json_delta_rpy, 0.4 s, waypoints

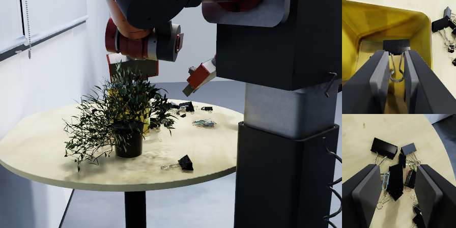R 558 -230 81, 69 13 -71, 30 -95 11, 33. L 585 -7 115, 46 -36 -81, -47 -87 12, 14. Camera -503 771 411, 73 -63 -28, -65 -76 0

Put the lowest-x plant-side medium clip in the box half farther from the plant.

{"right": {"position": {"x": 0.0, "y": -0.2, "z": -0.1}, "grip": 0.42}, "left": {"position": {"x": 2.8, "y": 0.7, "z": -44.0}, "rotation": {"roll": 0.5, "pitch": 0.1, "yaw": 0.1}, "grip": 0.00}}
